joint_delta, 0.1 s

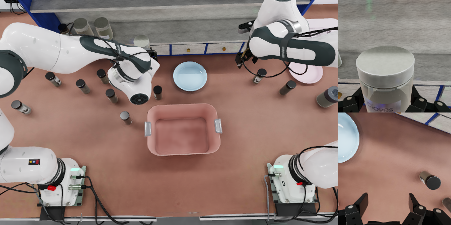R joints 23 -3 0 -132 0 127 4, 452 -326 217, -2 -1 -100, 33 -94 0, 71. L joints 1 30 -49 -127 123 115 -138, 565 150 179, 93 3 -36, 3 -100 0, 71. Camera -88 27 1045, 35 0 -94, -1 -100 -1

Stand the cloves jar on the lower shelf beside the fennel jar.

R485459490448500526580501 L524468503478493498483460
